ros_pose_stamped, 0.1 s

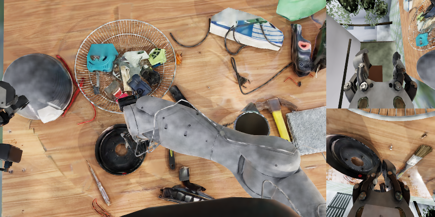R 396 34 28, -2 9 -100, 20 -98 -9, 4. L 474 300 347, 59 -81 0, 0 0 -100, 64. Camera 190 1 1056, 28 -4 -96, -14 -99 0
right_pose: {position: {x: 0.3960, y: 0.0339, z: 0.0282}, orientation: {x: -0.994, y: -0.100, z: 0.005, w: 0.045}}
right_gripper: {position: 0.0044}
left_pose: {position: {x: 0.4742, y: 0.2995, z: 0.3470}, orientation: {x: -0.219, y: 0.672, z: -0.672, w: 0.221}}
left_gripper: {position: 0.0645}

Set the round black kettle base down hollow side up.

right_pose: {position: {x: 0.3949, y: 0.0330, z: 0.0260}, orientation: {x: -0.994, y: -0.098, z: 0.007, w: 0.045}}
right_gripper: {position: 0.0005}
left_pose: {position: {x: 0.4743, y: 0.2996, z: 0.3468}, orientation: {x: -0.219, y: 0.672, z: -0.672, w: 0.221}}
left_gripper: {position: 0.0654}
